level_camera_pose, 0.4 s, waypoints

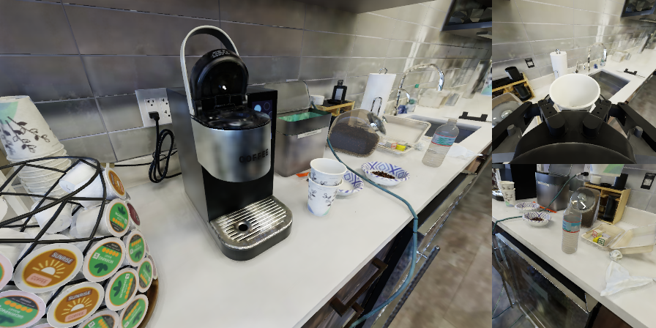R 901 33 746, 5 41 91, 100 0 -5, 79. Camera 397, 0 47 88, 100 0 0
R725508437505541591600500495079

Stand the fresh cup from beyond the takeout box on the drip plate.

R721499425510541591599500489079
